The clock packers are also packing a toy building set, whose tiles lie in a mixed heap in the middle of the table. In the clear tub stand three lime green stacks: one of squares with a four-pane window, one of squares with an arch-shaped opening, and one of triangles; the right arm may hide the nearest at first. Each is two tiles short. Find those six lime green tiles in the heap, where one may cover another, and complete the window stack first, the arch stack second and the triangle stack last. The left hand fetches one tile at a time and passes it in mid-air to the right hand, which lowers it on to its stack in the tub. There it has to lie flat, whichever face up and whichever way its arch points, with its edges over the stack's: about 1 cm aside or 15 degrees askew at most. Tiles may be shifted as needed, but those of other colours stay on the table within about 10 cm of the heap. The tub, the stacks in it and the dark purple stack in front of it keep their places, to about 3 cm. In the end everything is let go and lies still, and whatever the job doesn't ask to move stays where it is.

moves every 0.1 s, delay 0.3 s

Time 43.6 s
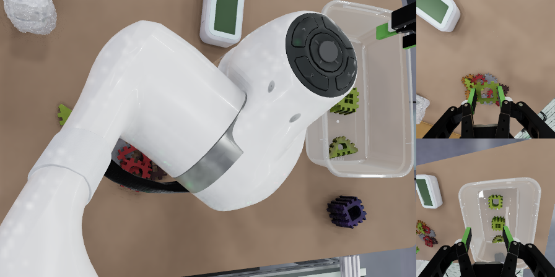C568 R639636312481598499598519491067e682564196 L554652276507600502559497420047e477559181

R480483476499503512500 L516486495500501486490
R480486473499503512500 L514487494500501486490
R475492473498503514500 L518487494500501485490
R480496477499503513500 L514490495500501487490
R481497477499504514500e515495479 L513489495500501486490
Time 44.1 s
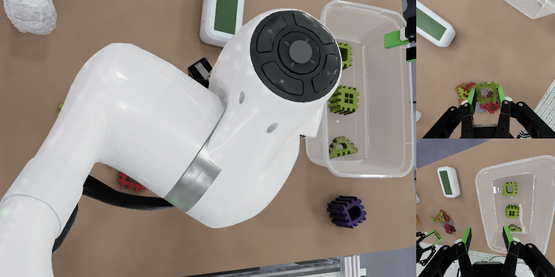C568 R630627301465594498593534486067e685558187 L561645274527596502557486419047e474556178

R477496474498504516500e519497478 L515487495500501483490
R483498480498503512500 L510491495501501487490
R483498481498503512500 L509491495501501486490
R477495478497504516500 L515486496501501482490
R476497474496504520500 L515485497501501479490
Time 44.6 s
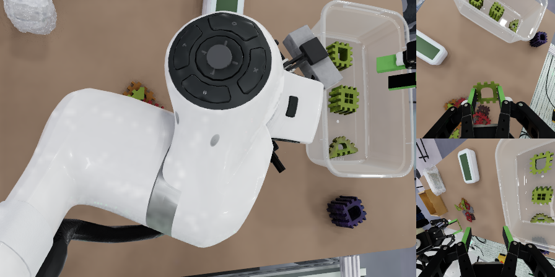C568 R620625289443582498580556478067e692556177 L568640272550586503550473418047e471554174

R480498476497504520500 L512487496501501480490
R477496481496504520500 L513486497501501479490
R476497483496504519500 L511488498501500479490
R477498486496503519500 L510488498501500480490
R479498488495502519500 L510488498501501480490
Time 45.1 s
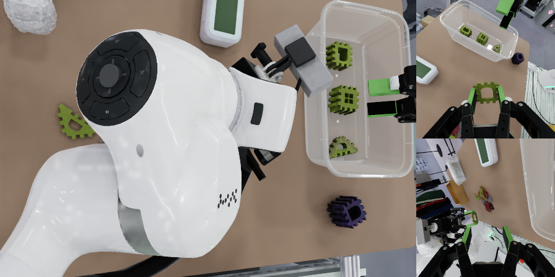C568 R609622278419559497556576468067e705561172 L576632271577564503537460416047e468552173

R480498491495502519500 L509488499501501479490
R479499495495502519500 L508489500501501479490
R480499496495502517500 L508491500502501480490
R482499496496501516500 L507490500501500482490
R484498498497501513500 L506491500501500484490
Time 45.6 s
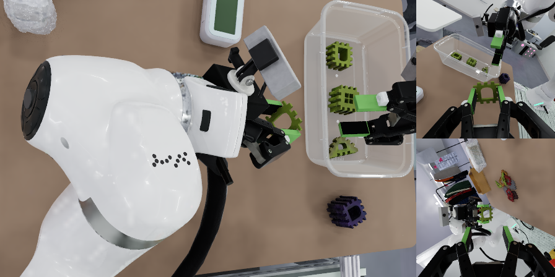C568 R597621272404527496526587458067e717575175 L580626271595532504520451415047e465554176

R485500498497501512500 L505491500501500486490
R486500499497501509500 L506492500501500489490
R487500500498500507500 L504493501501500492490
R492500500499500503500 L503494500500500496490
R494500500 L503495501500500497490
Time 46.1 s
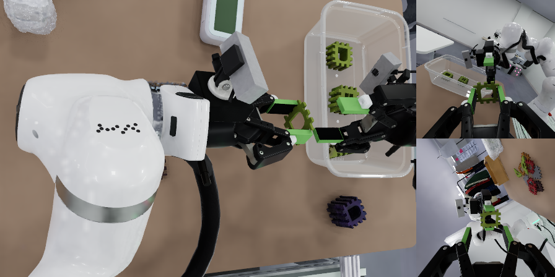C568 R589620271400504496505587451067e724588181 L583622271600506503506450414047e463556181

R494499500500501501500 L503496501
R492499499 L503495501500500498490
R491500500 L502497501
R493500500 L501498500
R494500500
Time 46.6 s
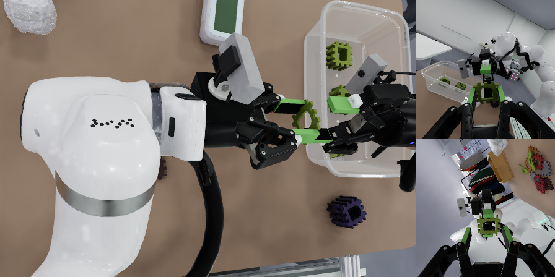C568 R585620271400501496502587450067e724592185 L584620271600501503503450414047e462557183

R497500500
hold
hold
hold
hold
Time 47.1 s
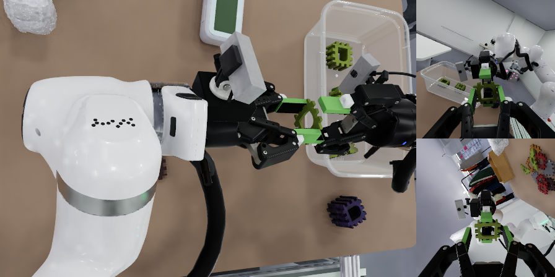C568 R583620271400501496502587450067e723593186 L585619271600500503503450414047e462557183

hold
R499500499500500501460
R499501499500500501460
R499501499500500500460
R499501500500500499460
R499500500500500499460
R499500500500500500460
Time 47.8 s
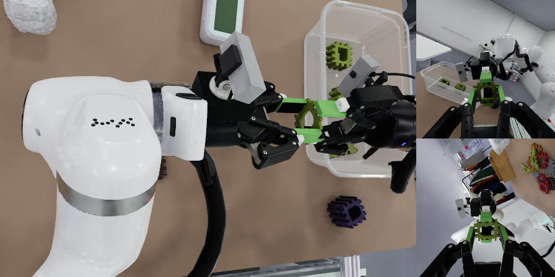C568 R583620270400499497501587450047e723593186 L585619271600500503503450414047e462558183

R499500500500500500460
hold
L501500501500500500514
L501500501500500500512
R511500500 L489500500500500500512
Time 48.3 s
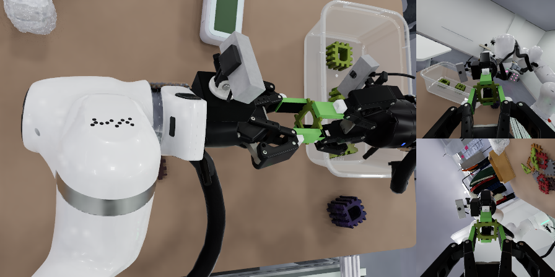C568 R583620270400500497501587450047e723593186 L585619271600500503503450414047e462557183

R524500500 L477501500500500500506
R537501503500500498490 L467504500499500502500
R539501505500499497490 L467507500498500503500
R535501508501499496490 L469508501498500504500
R521501506 L479506499
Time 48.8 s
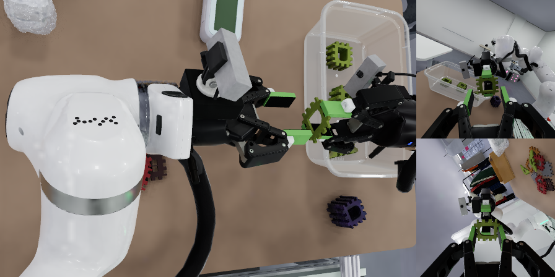C568 R591621271400500497501587450047e725592183 L577620271600501504504449414059e461556182

R520503511500499497490 L481509501498501504500
R523505517501499494490 L481513502496501507500
R531504525502499493490 L474515505495500509500
R519501514501499496490 L483508502497500505500
R515504515501499494490 L486511501496500507500
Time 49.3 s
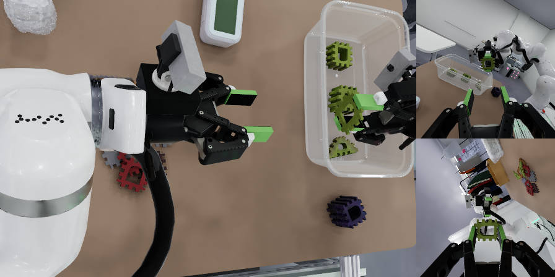C568 R604622278400507497508587452047e725589178 L566625273600508504508445417059e458554178

R518506520503499490490 L484516503493499511500
R524503525503499489490 L479516506493499512500
R523503524503499488490 L481514505493499512500
R523508525503499485490 L481518506492498514500
R520505520502499487490 L484514505494498511500
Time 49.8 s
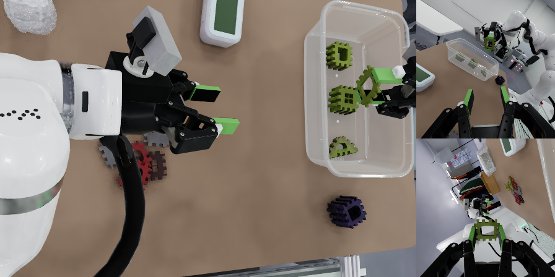C568 R615623288402522497521588457047e720583181 L556632275597524504518439423059e458553176

R519504520503498487490 L485512504494498511500
R523510522504497485490 L482517504492497514500
R519506518502498488490 L486511504494498512500
R517507517502498487490 L488510503494497512500
R521515519504498483490 L484517504492495515500
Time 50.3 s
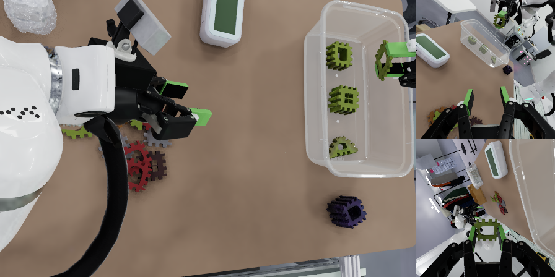C568 R625627300411546498543583465047e712577187 L547640278589545504536434433059e458553175

R524518521504496480490 L483519505492494518500
R520518519503496481490 L485516504492494517500
R518523515503496481490 L488517503492494518500
R517524513503497481490 L488518503492493518500
R513523509502496481490 L491517504493492518500
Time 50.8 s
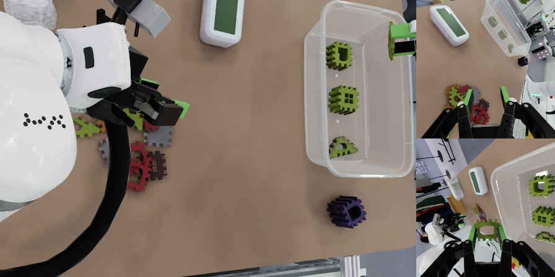C568 R634633310429570498568568474047e702574193 L541648280575566503557438447059e460552175

R511522508502496480490 L491517503494492518500
R511522505502496480490 L493516502495492518500
R510521504502496481490 L493515503495491518500
R508520502502496481490 L493515503495490518500
R508520502502495480490 L494513502496490518500
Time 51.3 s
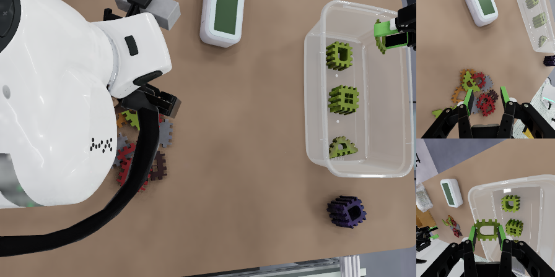C568 R639645315457590499589542484047e692571199 L537656280550586502581454464059e464554177

R506517501501496482490 L494512501496490518500
R506516501501497484490 L495511501497490518500
R508515500500497487490 L495510503498491517500
R507514500500498489490 L495509503499492515500
R505508500500499494490 L496505501499495510500
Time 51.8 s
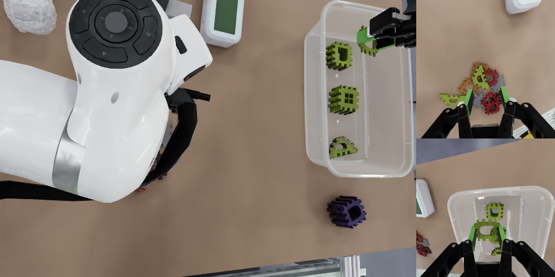C568 R641654316488599500599512494047e682569202 L535663280521598501596479484059e469556180

R505506500500500496490 L496504501499496507500
R506506500 L495504501500496506500
R505509499499500497490e502504503 L496506502500497506500
R503509500 L498506501500498504500
R503508500 L496505501500499503500
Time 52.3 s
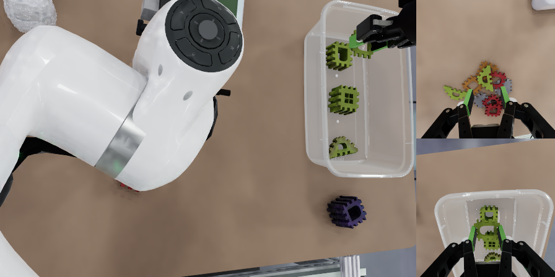C568 R642658316499600501600501497047e679570204 L534666281504600500600496494059e474560183

R504506501 L495504501
R504503500 L497502500
R503502500 L497501501
R503501500 L497500501
R503501500 L497500501
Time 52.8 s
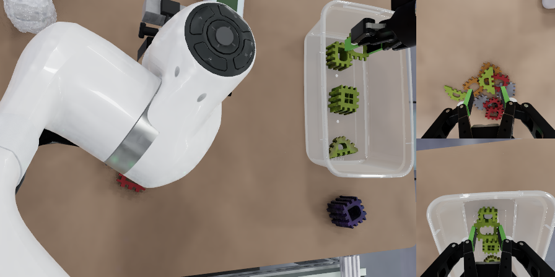C568 R642662316500600500600500497047e679571205 L534669281501600500600499495059e475561184

R503501500 L497500501
R503501500 L497500501
R503501500
hold
hold
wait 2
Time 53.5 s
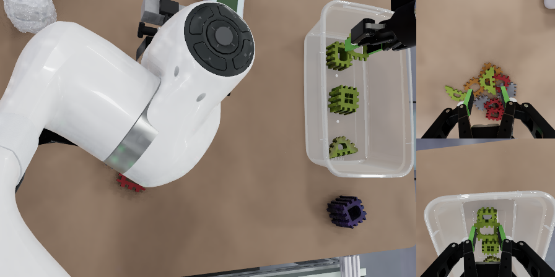C568 R643662316501600500600499497047e679571205 L534669281500600500600500495059e475560184

hold
L492498497500499500494
L485496494500499500494
L479495492500496500500
L480495492500494499500
L482497493500488499500
L484497493500483499500
L485498494500482500500
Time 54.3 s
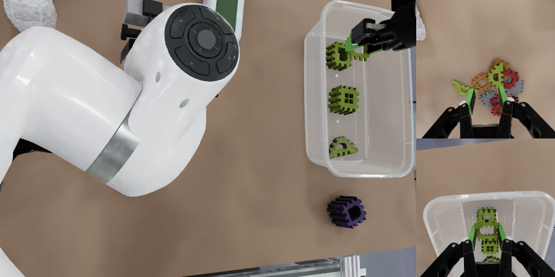C568 R643662316501600500600499497047e679571205 L526667278499600500600501501053e473558180

L486498494500481499500
L487499495500481499500
L488499495500481499500
L490500495500481500500
L490501495501481500500
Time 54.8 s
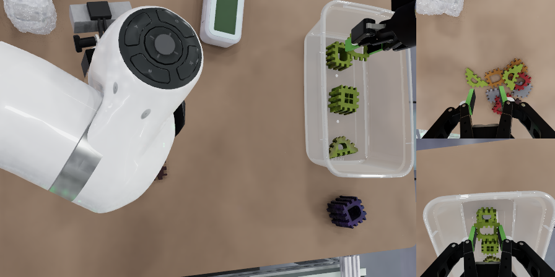C568 R643662316501600500600499497047e680571205 L517665275500600500594500535053e470554175

L490502495501481500500
L490503496501481500500
L492505497500481499500
L495506498500482499500
L498505498500489499500
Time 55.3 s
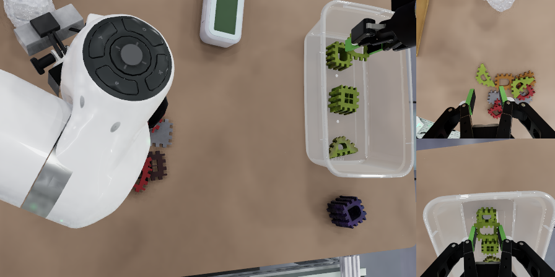C568 R643662316501600500600499497047e680571205 L512666273499600500575501566053e468552172

L500504499500492500500
L500506499500490500500
L499506500500492500500
L500507501501496500500
L501507501501497500500
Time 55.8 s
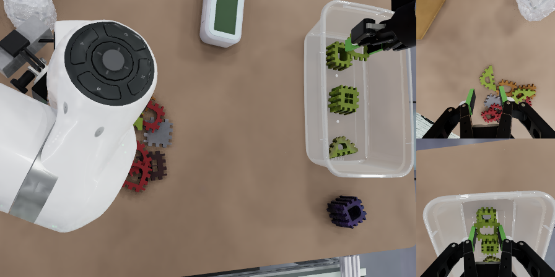C568 R643662316501600500600499497047e680571205 L510668272500600499557501582053e468552172

L500506501
L501503501
hold
hold
hold
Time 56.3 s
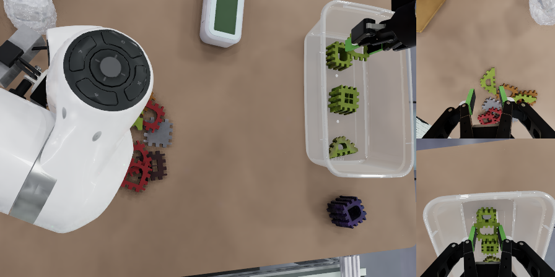C568 R643662316501600500600499497047e680572205 L510671272499600500553500585053e469552173

hold
R500505500 L500506501
R500511500 L500511500
R500514500 L500515500
R500514501 L501513500
R500511500501501500490 L501510500
R499510500 L500509500
R500507500 L500507500
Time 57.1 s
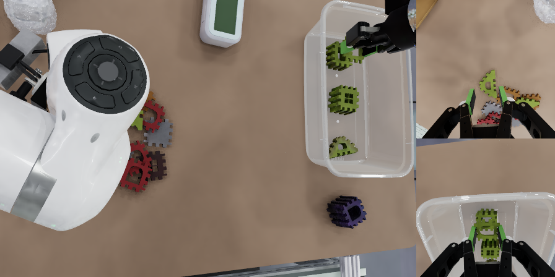C568 R643667316501600500600499497047e680573206 L510675272500600500553500585053e469553174

R500505501 L500506500
R500506501501500500490 L501506500
R500506501 L500506500
R500507500 L500506500
R501506501 L500506500
